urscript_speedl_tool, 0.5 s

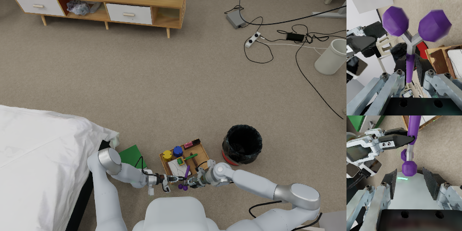R 70 1286 248, -57 82 -7, 82 56 -9, 47. L 55 1316 299, 94 33 9, -34 90 27, 17. Camera 1562, -1 87 50, 100 1 0

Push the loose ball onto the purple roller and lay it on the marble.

speedl(in_tool([0.001, 0.001, -0.066, 0.00, 0.00, 0.00]), a=5) # right
rq_move(134) # right
speedl(in_tool([-0.024, 0.026, 0.026, -0.20, 0.24, 0.29]), a=5) # left
rq_move(255) # left
